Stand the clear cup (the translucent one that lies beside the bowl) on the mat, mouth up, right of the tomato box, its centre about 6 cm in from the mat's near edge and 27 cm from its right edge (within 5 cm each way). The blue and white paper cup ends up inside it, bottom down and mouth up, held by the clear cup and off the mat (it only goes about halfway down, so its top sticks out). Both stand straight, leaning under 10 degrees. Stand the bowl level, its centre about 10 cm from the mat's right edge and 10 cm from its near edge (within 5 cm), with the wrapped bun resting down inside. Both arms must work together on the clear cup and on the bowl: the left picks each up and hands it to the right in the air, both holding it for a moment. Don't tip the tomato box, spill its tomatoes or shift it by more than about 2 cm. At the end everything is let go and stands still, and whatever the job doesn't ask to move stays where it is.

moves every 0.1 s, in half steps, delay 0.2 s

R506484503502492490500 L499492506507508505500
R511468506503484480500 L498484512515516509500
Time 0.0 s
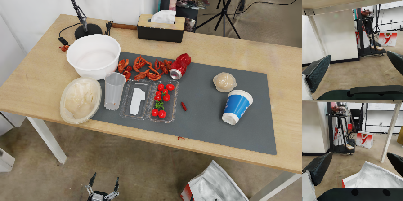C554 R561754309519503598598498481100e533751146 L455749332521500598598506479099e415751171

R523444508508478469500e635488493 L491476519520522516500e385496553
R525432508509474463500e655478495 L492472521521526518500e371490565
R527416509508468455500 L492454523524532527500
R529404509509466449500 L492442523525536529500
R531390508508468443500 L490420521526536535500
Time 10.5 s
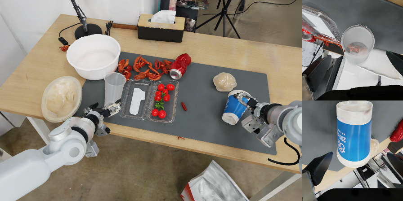C554 R589669370489569572424447539100e608642231 L464677380523544587407537506098e379625256

R499528528 L511514532
R500526524 L509512528
R499522520 L505506517
R499520518 L503500507
R500510510500502500464 L504496501500502500460
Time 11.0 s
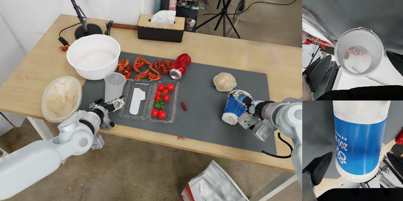C554 R589677377487569571425446539100e607643237 L466681388523544587407537506098e383625263

R501504504500502500464 L504498501500502500460
R502500500500500500473 L500498500500500500460
R500500500498500500478 L500500500500500500479
R502500500500500500478 L500500500500500500483
R502500500500500498478 L500500500500500500483
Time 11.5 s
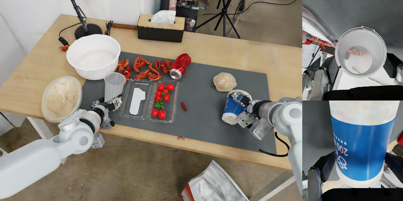C554 R588678379488570571426446540086e606643238 L466681388523544587407537506067e384625264

L500500500500500500483
hold
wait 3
R493480495 L499474494
R487458492 L498448487
R479434492504500501490 L506416475508506501490
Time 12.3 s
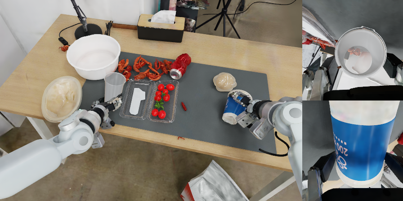C554 R589678378488570570425447540086e606643238 L466681388523544587407537506067e383625263

R477422492506502499490 L516406466513512504490
R467410490511506494490 L538408448527526509490
R455400490516508491490 L558412433539538511490
R441396492521504483490 L568438425543542512490
R436396495526502480490 L567456429547540512490
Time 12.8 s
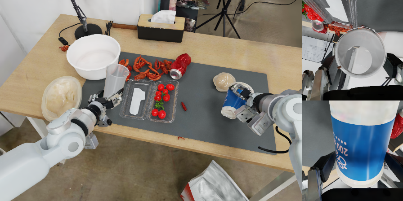C554 R583662376492567574425447540086e603637236 L472659380534532588408530524067e379624255

R432396496528500479490 L569472433549536511490
R434398496528498477490 L570476437549534511490
R436404497528498477490 L573488444551530509490
R440408497528498479490 L571494452554524505490
R441416498526498478490 L578514461548510502490
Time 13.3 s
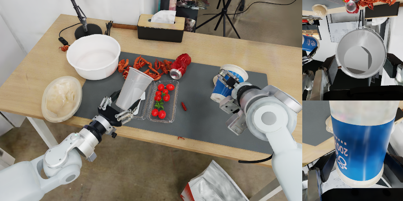C554 R569636375505548588417453531086e597628231 L490645363561496579421499561067e373629252

R445420499524500480490 L580518473547498498490e586478600
R450428497522498481490 L593526478526490488490e611488621
R454430498521498483490 L593522488505482474490
R460438497521500485490 L599506481494496475490
R460444499519498485490 L588494487488508474490e548556588
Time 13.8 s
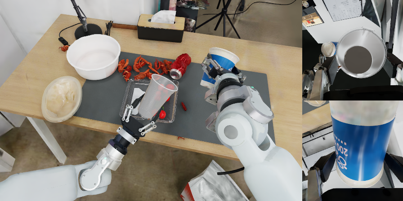C554 R556616375512526596409464521086e590621229 L509645357559464573419480555067e390626272

R466452498515498486490 L564480503488510474490e518566572
R472454497514500488490 L560478503488514478490
R474460497514500490490 L548478504493514483490
R478468500512498492490 L543478499497512485490e511550541
R488482500505498495490 L522492504497504491490e503536527
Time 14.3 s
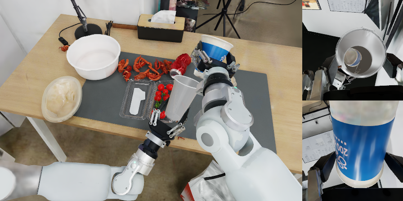C554 R548603375514510599405472516086e586617229 L529642354556458572422502562067e405635290

R496492499 L506496503
R498494498
R500494498
R500494500
hold
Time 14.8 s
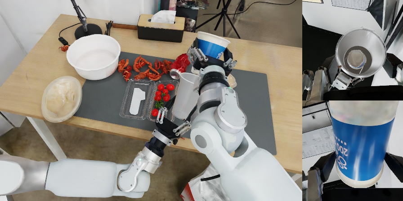C554 R546600375514506599405474515086e584616229 L533640354556456570424507565067e406640295

hold
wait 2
R495518493500502502490
R492536486
R487548481
R487546479
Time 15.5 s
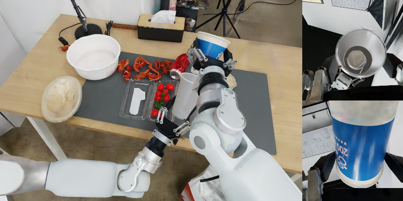C554 R545601374514506599405473515086e585616229 L533640354556456570424507565067e406640295

R485542479
R487540479
R491536482
R493534484
R494530487
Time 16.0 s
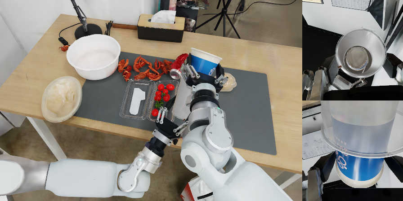C554 R542611370514506599405473515086e587617226 L533640354556456570424507565067e406640295

R494526487
R496522489
R497522491
R501514494500500500514
R503508496500500500514
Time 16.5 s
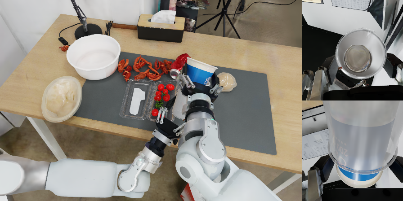C554 R539617367514506599405473515086e588618225 L533640354556456570424507565067e406640295

R504504499500500502511
hold
hold
hold
hold
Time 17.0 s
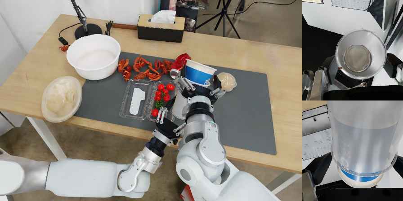C554 R540618366514506599405473515098e588618225 L533640354556456570424507565067e406640295

R497500473
R491498448
R483496422492500499500
R479502411486498500500
R480504431477496502500
R483516456467496502500
R492510478469498503500
